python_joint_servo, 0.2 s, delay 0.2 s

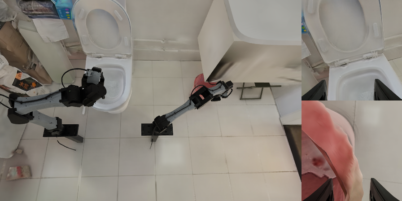R joints -60 173 147 -57 -4 26, 292 -785 235, 12 -6 -99, -99 -8 -12, 42. L joints -78 83 84 -47 -69 -31, 218 26 726, 97 -5 -26, -11 -97 -23, 52. Camera -256 -205 1505, 38 -6 -92, -2 -100 5
right.servo_j([-1.040, 3.014, 2.558, -0.993, -0.075, 0.452])
right.gripper.move(0.042)
left.servo_j([-1.369, 1.447, 1.459, -0.828, -1.211, -0.535])
left.gripper.move(0.052)

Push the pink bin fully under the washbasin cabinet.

right.servo_j([-1.031, 3.043, 2.556, -0.988, -0.057, 0.468])
right.gripper.move(0.052)
